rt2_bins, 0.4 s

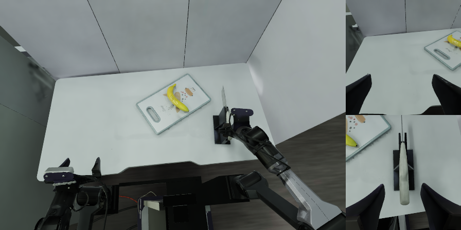R 218 -274 182, 46 -5 -89, -11 -99 0, 55. L 112 310 252, 87 4 -48, -1 -100 -10, 99. Camera -12 -14 895, 40 -2 -92, -7 -100 -1

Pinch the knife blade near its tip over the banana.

0 132 127 109 128 128 128 112 128 128 128 128 128 128 0
